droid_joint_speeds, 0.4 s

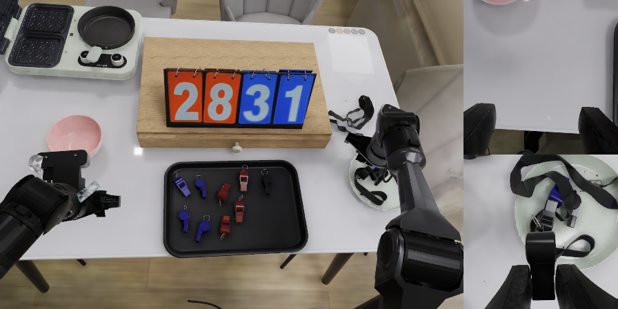R joints -15 96 -76 -14 58 28, 358 -431 143, 19 -27 -94, -59 -80 11, 16. L joints -29 70 -56 11 58 -32, 252 195 197, 39 0 -92, -2 -100 -1, 59. Camera -9 -8 869, 47 -11 -88, -6 -99 10

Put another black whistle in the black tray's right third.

[0.65, -0.17, 0.39, 0.23, 0.12, -0.13, 1.00, 0.00, 0.00, 0.00, 0.00, 0.00, 0.00, 0.29]
